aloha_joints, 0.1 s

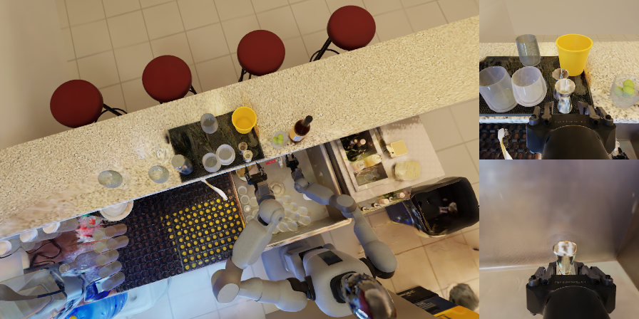R joints -20 85 -76 32 98 20 31, 705 -127 58, 86 -9 -50, -10 -99 0, 34. L joints -66 -36 78 -101 -156 36 -65, 615 228 734, 77 0 -64, 0 -100 -1, 49. Camera 449 338 1949, 17 -5 -98, -29 -96 0
[-1.160, -0.632, 1.368, -1.767, -2.717, 0.632, -1.141, 0.48, -0.349, 1.485, -1.323, 0.551, 1.716, 0.353, 0.534, 0.33]

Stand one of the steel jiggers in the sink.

[-1.157, -0.632, 1.367, -1.766, -2.716, 0.632, -1.140, 0.49, -0.350, 1.487, -1.323, 0.551, 1.717, 0.353, 0.534, 0.00]
